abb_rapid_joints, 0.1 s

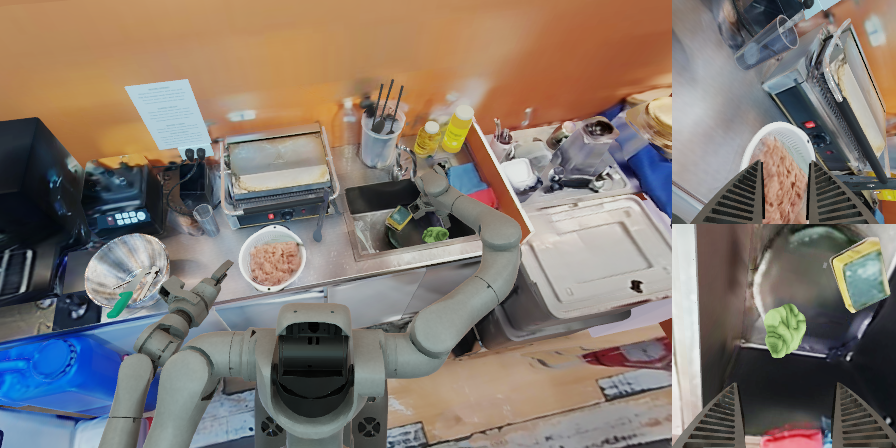R joints 44 -53 -121 -84 -13 -16 63, 609 -440 215, 21 -35 -91, 91 41 6, 88. L joints 131 14 -57 -163 -129 25 28, 306 286 373, 79 -20 -57, 43 -47 77, 42. Camera -161 -30 1450, 51 -1 -86, 1 -100 2
T_ROB_R: MoveAbsJ [44.3,-53.1,-121.1,-84.4,-13.4,-16.2,63.3], vmax, fine, tool0;
T_ROB_R: g_MoveTo 88.2;
T_ROB_L: MoveAbsJ [131.5,14.2,-56.8,-163.0,-129.3,25.2,27.7], vmax, fine, tool0;
T_ROB_L: g_MoveTo 42.2;

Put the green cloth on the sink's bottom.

Stop;
